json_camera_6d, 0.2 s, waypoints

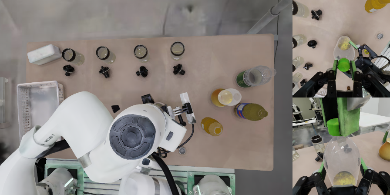R 44 54 711, 32 -93 19, 94 30 -13, 76. L 32 57 612, 16 -1 99, 31 95 -4, 31. Camera 852, -14 -1 -99
{"right": {"position": [0.044, 0.054, 0.711], "rotation": [-0.064, -0.225, -0.972, 0.944, 0.303, -0.132], "gripper": 0.076}, "left": {"position": [0.032, 0.057, 0.612], "rotation": [0.938, -0.313, -0.150, 0.310, 0.950, -0.043], "gripper": 0.031}}

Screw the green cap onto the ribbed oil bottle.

{"right": {"position": [0.044, 0.054, 0.711], "rotation": [-0.065, -0.225, -0.972, 0.943, 0.304, -0.133], "gripper": 0.036}, "left": {"position": [0.032, 0.055, 0.618], "rotation": [0.989, -0.021, -0.148, 0.022, 1.000, 0.006], "gripper": 0.000}}
